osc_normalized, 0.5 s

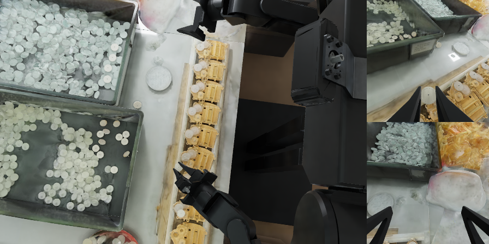R 399 -302 187, 83 -11 -55, -4 -99 14, 99. L 355 123 122, 70 -53 -49, -50 -84 19, 20. Base. Camera 340 146 931, 3 -18 -98, -99 -14 0

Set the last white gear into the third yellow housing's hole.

[0.000, 0.000, 0.000, 0.000, 0.000, 0.000, -0.99, -0.113, 0.052, -0.091, -0.010, -0.068, 0.035, 0.70, 0.000, 0.000, 0.000]
